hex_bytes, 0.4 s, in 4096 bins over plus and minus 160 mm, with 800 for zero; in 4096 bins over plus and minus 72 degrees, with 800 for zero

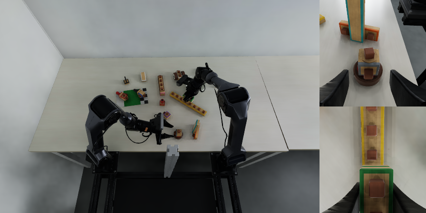R 170 875 542, -18 98 -3, 60 13 79, 31. L 55 869 325, 86 50 -1, -1 0 -100, 51. Camera 934, 0 88 48, 100 0 0

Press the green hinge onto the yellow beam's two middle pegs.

801800809800800800FFF8008008008008008007BF
